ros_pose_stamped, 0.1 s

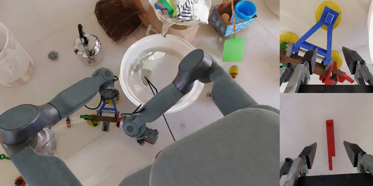R 193 -8 72, -15 -13 -98, -66 75 0, 56. L 441 72 151, -3 0 -100, -9 -100 0, 49. Camera 110 68 1198, 28 -14 -95, -44 -90 0
right_pose: {position: {x: 0.1931, y: -0.0079, z: 0.0720}, orientation: {x: 0.350, y: -0.932, z: 0.034, w: 0.091}}
right_gripper: {position: 0.0558}
left_pose: {position: {x: 0.4408, y: 0.0722, z: 0.1509}, orientation: {x: -0.999, y: 0.045, z: 0.016, w: 0.000}}
left_gripper: {position: 0.0488}

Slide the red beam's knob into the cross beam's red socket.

right_pose: {position: {x: 0.1878, y: -0.0094, z: 0.0436}, orientation: {x: 0.350, y: -0.932, z: 0.034, w: 0.091}}
right_gripper: {position: 0.0377}
left_pose: {position: {x: 0.4411, y: 0.0724, z: 0.1512}, orientation: {x: -0.999, y: 0.046, z: 0.016, w: 0.000}}
left_gripper: {position: 0.0496}
